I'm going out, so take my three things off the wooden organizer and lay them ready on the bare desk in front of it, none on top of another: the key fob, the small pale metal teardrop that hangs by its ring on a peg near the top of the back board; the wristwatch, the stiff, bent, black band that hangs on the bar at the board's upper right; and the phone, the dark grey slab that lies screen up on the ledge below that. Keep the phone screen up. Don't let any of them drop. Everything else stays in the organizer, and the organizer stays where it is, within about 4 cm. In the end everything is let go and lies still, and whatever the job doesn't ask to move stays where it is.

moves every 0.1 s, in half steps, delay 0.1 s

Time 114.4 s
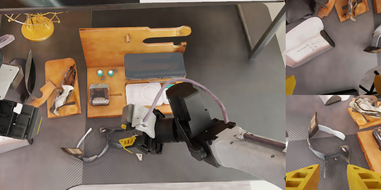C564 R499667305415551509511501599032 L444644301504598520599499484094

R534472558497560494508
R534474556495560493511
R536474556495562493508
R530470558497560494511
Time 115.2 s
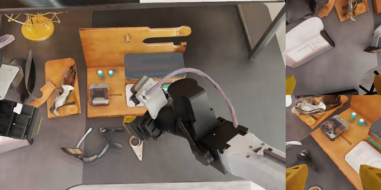C564 R506661320436560548561501580062 L444644301504598520599499484094

R520470577504562496508
R518480578503564494511
R517484580503564494508
R516484578504560496511
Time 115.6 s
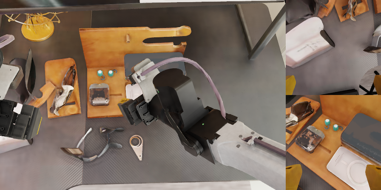C564 R507658331454562563580497560077 L444644301504598520599499484094

R514484570506556497508
R514484558506548499500
R512484540506534501500
R512482536506530501507
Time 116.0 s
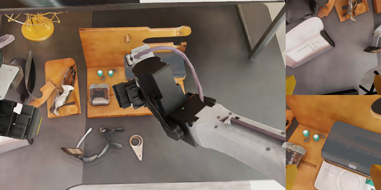C564 R508658340472564572591494541086 L444644301504598520599499484094

R509484531506526501507
R505484531506524501500
R507486529504522500500
R505486529504522500500
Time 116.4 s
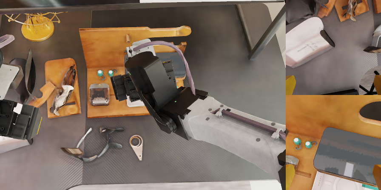C564 R509658344480564574595493531093 L444644301504598520599499484094

R505486529506520501500
R505486527506520501500
R506488519504516500500
R505486513506512501500
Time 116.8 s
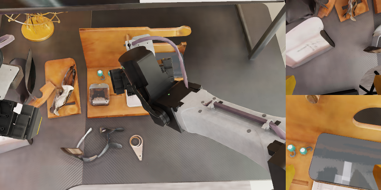C564 R509658347487564576597492524093 L444644301504598520599499484094

R503486508506508501500
R503488508506506501500
R503488508504506502500
R503488508504506502500
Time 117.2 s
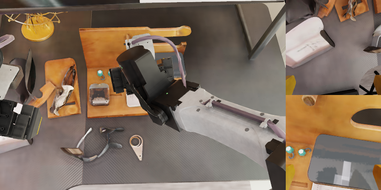C564 R509658347488564576597492522093 L444644301504598519599499484094

R501488508504504502500
R501492506
R502496502
hold
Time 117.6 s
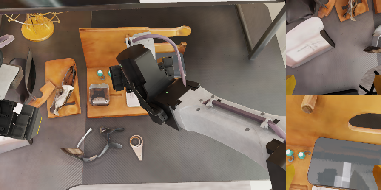C564 R509657348489563577598492520093 L444644301504598519599499484094

hold
hold
R496516522
R491532543
R491548541
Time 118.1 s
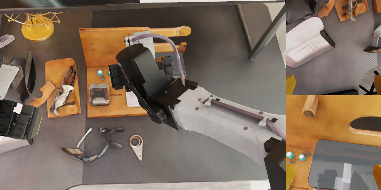C564 R508657350489561578598493519093 L444644301504598519599499484094

R501556526
R499542510496496496500
R500532502496494496500
R510524499496494496500
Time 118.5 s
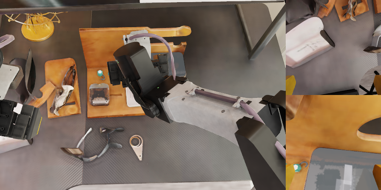C564 R507663355490561579598493518093 L444644301504598519599499484094

R518518498496494498500
R533520496494500495500
R541524490494504495500
R546522487494508495500
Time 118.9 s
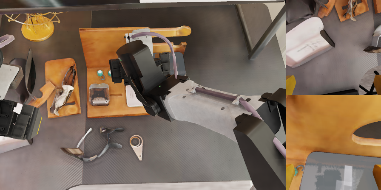C564 R509664357491560579598494516093 L444644301504598519599499484094

R550516487494512495500
R558514488494518497500
R562514489496520498500
R566514489496524498500
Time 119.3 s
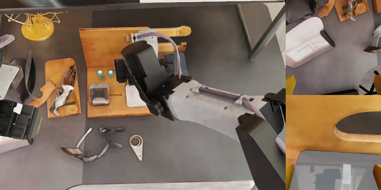C564 R513664357494561579599493512093 L444644301504598519599499484094

R566514489496524496500
R564514487496524496500
R564514487496524496500
R554514486496518496500
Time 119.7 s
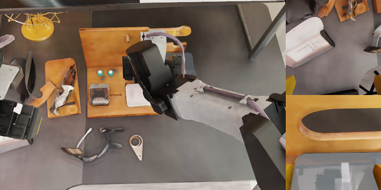C564 R519664358502561579600494502093 L444644301504598519599499484094

R542514485494512497500
R534512484494508497500
R528510483494506497500
R520488480496504498500
